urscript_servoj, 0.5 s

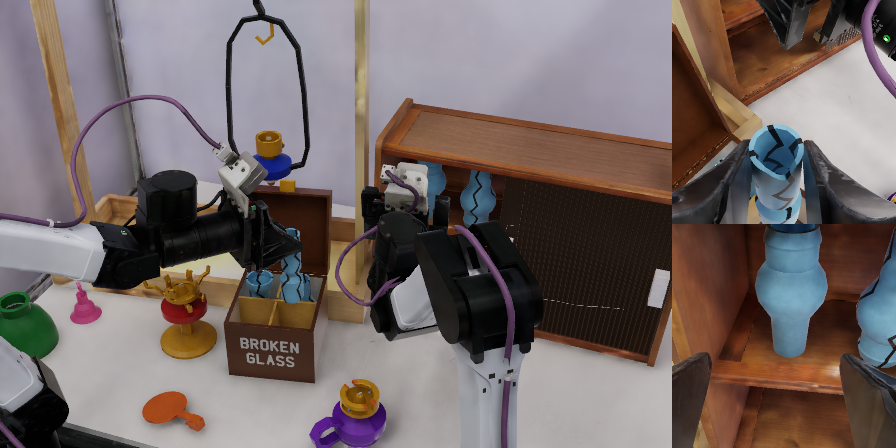R joints 34 104 49 69 31 -8, 459 -99 236, 98 6 20, 6 -100 0, 74. L joints -41 67 38 24 0 0, 302 46 252, 76 -65 -10, -65 -76 1, 27. Camera -545 -301 884, 79 26 -55, 31 -95 0
servoj([0.5978, 1.8172, 0.8576, 1.2032, 0.5342, -0.1363]) # right
rq_move(34) # right
servoj([-0.7173, 1.1613, 0.6583, 0.4142, -0.0078, -0.0010]) # left
rq_move(175) # left

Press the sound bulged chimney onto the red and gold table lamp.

servoj([0.5510, 1.9220, 0.9458, 1.2589, 0.4831, -0.1530]) # right
servoj([-0.7084, 1.1838, 0.5898, 0.5162, 0.0013, 0.0035]) # left
rq_move(214) # left
